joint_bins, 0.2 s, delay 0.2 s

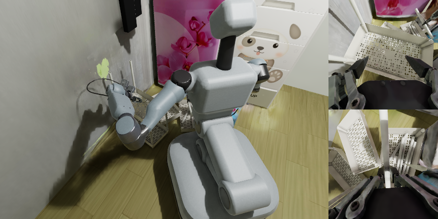R joints -30 60 -39 111 118 -17 79, 347 0 215, 21 16 -96, -2 -98 -17, 15. L joints 140 -40 -97 -117 -38 28 51, 281 436 397, 51 -34 -79, -56 -83 0, 101. Camera -652 442 1299, 66 -15 -74, -23 -97 0

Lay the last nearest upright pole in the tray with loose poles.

123 136 124 101 120 130 114 0 137 130 125 128 122 124 122 255
